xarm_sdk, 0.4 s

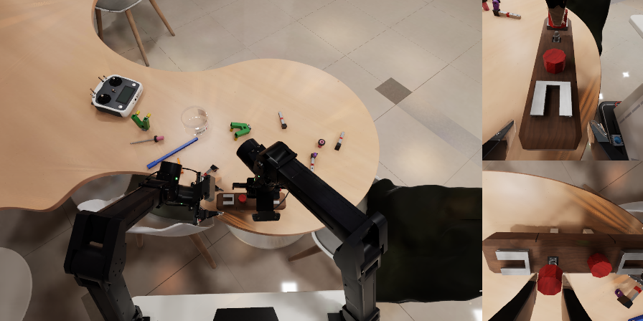R 345 -58 105, 2 3 -100, 5 100 3, 22. L 348 71 47, -2 -87 -50, -100 2 0, 71. Camera 48 6 877, 48 -1 -88, -3 -100 -1
right.set_servo_cartesian([344.9, -57.6, 104.9, 178.1, 1.2, 177.0])
right.set_gripper_position(214)
left.set_servo_cartesian([347.9, 71.4, 47.1, 179.7, -60.2, -91.1])
left.set_gripper_position(684)

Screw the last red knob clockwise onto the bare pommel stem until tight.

right.set_servo_cartesian([345.0, -57.7, 104.8, 178.0, 1.2, 177.1])
right.set_gripper_position(118)
left.set_servo_cartesian([348.6, 67.2, 44.7, 179.7, -60.2, -90.9])
left.set_gripper_position(695)
